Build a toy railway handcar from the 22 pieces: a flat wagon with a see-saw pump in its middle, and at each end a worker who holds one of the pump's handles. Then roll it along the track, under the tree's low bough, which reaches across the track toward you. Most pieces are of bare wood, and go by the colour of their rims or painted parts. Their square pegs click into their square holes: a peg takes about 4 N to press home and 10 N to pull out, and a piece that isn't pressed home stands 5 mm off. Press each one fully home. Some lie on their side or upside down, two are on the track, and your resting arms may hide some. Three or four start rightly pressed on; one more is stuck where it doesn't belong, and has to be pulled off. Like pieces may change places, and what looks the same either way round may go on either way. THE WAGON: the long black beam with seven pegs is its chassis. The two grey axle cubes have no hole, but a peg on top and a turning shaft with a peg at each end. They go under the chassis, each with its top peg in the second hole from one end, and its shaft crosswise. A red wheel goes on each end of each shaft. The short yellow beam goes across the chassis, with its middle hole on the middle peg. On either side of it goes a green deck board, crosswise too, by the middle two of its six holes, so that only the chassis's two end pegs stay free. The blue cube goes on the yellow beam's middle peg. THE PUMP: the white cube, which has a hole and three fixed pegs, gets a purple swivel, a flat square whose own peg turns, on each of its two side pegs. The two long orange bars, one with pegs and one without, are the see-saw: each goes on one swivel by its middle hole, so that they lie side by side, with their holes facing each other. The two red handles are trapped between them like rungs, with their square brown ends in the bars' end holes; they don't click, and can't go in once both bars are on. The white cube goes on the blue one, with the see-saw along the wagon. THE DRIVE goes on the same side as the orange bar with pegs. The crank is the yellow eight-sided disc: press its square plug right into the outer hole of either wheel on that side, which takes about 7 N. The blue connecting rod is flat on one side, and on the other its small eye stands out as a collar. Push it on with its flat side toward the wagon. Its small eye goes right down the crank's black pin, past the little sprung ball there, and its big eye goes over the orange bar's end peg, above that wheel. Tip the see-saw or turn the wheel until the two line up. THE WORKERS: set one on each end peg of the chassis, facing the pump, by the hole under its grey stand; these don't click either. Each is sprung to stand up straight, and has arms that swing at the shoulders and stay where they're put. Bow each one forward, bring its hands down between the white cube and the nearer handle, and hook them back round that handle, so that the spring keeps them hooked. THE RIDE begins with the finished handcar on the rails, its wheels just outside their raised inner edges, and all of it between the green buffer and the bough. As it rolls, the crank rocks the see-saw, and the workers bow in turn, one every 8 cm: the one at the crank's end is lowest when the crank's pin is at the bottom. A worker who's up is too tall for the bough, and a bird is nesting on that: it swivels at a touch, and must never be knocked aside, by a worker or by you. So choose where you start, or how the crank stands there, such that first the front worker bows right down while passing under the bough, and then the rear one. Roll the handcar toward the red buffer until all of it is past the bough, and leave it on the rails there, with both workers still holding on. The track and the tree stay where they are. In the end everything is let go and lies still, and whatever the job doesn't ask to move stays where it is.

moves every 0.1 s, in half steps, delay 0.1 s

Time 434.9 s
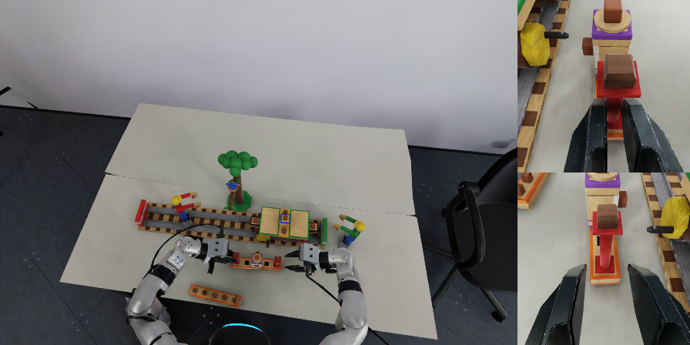C560 R524750317412547509510501599030e559716272 L486752318585552495494499400009e430716280

L508488501
L508488501
L508488501
L508488501
L508488501
L508488501
L508488501
L508490501
L508490501
L506490499
L506490499
L506490501
L506490499
L506492499
L506492499
L506490499
L506492499
L506492499
L504492502
L502494500
L500498498502498496492
L502498498
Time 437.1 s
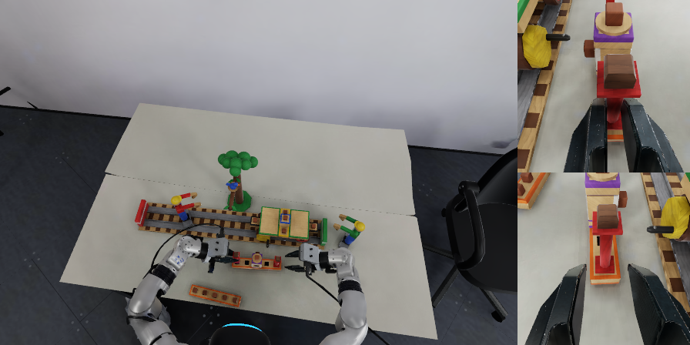C560 R524750317412547509510501599030e559716272 L486752318586551495494500400009e430717280

L502498500
L504494500
L504494500
L504494500
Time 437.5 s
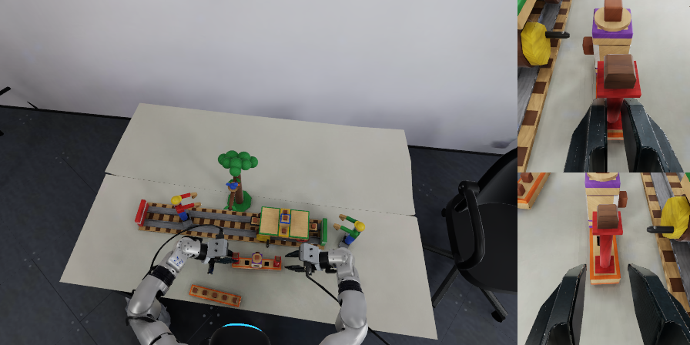C560 R524750317412547509510501599030e559716272 L486753318586551496495500400009e430717280

L504494502
L504494500
L504494500
L504494500
L504494500
L506494499
L504494500
L504494500
L504494500
L504494500
L506494499
L508494499502502496492
L508496497
L506496497
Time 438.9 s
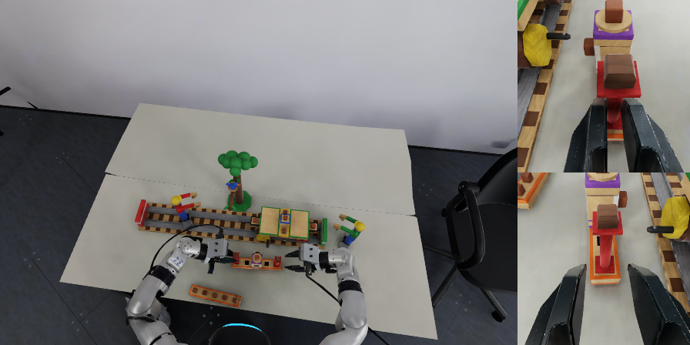C560 R524750317412547509510501599030e559716272 L486752318587550496495501400009e430717280

L504498500
L504498500
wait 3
L500502500498500498492
L498508500
L498510500
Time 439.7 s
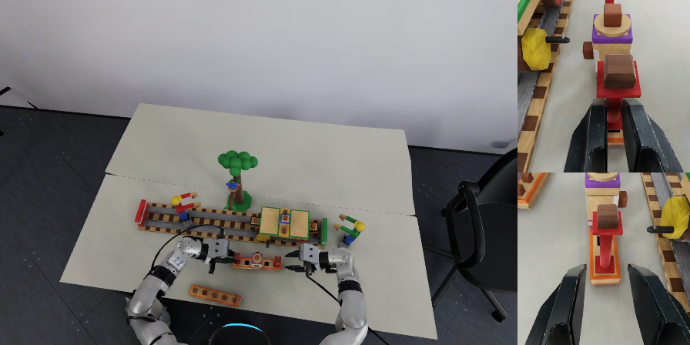C560 R524750317412547509510501599030e559716272 L487752318587549496495501400009e430717280

L498512498
L498514498
L498518498
L500516498
